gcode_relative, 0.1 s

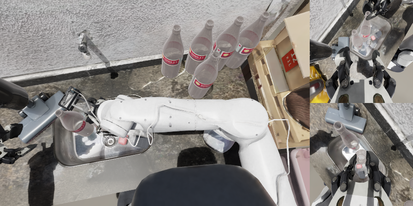R 422 245 315, 36 58 -73, 85 -53 0, 26. L 323 417 392, 47 -60 -64, -79 -62 0, 63. Camera 190 30 1053, 30 -3 -95, -10 -99 0

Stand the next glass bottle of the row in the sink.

T1 G91 G1 X0.0 Y0.0 Z-1.4 A-0.1 B0.1 C0.0 S0.0
T2 G91 G1 X0.0 Y0.0 Z0.0 A0.0 B0.0 C0.0 S64.0
